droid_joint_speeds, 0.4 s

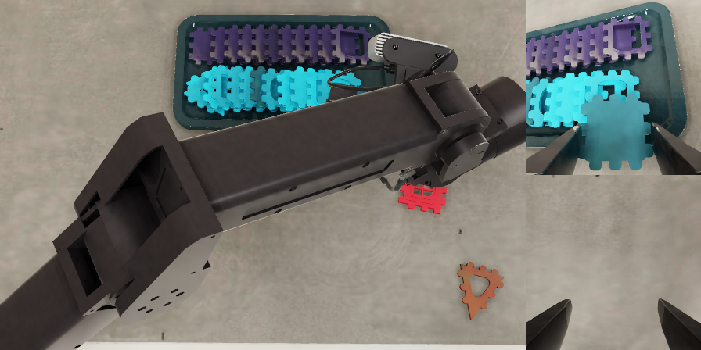R joints -23 66 48 -60 -6 -23, 201 -373 99, 20 0 -98, 0 -100 0, 65. L joints -63 142 123 -63 -44 -54, 334 -96 52, 64 23 -74, -1 -95 -30, 51. Camera -9 12 701, 37 0 -93, 0 -100 0

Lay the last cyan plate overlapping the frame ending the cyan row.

[0.00, 0.00, 0.00, 0.00, 0.00, -0.02, 0.26, 0.00, 0.03, 0.05, -0.02, 0.00, 0.00, 0.88]
